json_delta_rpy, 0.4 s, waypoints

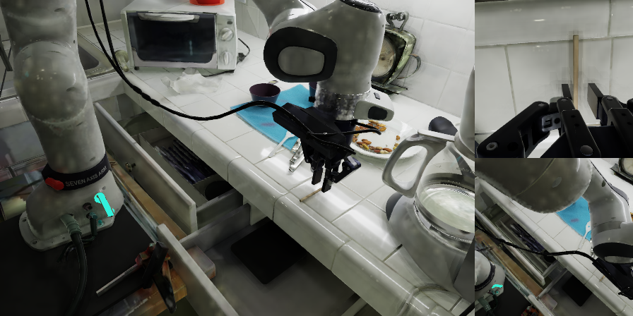R 352 -376 224, -2 1 -100, 9 100 0, 24. Camera -131 -672 691, 52 60 -60, 76 -65 1

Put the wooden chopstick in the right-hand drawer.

{"arm": {"position": {"x": -2.1, "y": -0.6, "z": -9.6}, "rotation": {"roll": -0.4, "pitch": -0.6, "yaw": 1.5}, "grip": 0.00}}
